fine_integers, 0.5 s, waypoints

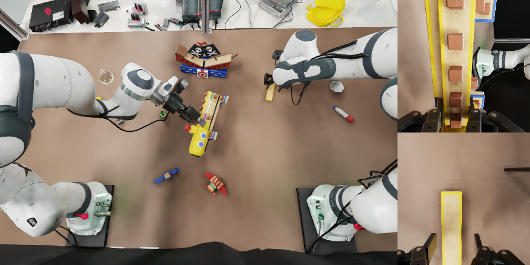R 555 -348 39, -2 0 -100, -25 -97 0, 55. L 299 26 194, -45 -79 -42, -21 -37 91, 32. Camera 10 0 946, 31 4 -95, 1 -100 -4
55494,-34757,3890,31138,-3935,-242,5543,29922,2599,19394,19552,-5205,-3272,3218

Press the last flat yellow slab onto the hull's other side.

56171,-34236,1820,31148,-3987,-97,5553,29918,2610,19408,19548,-5209,-3274,17
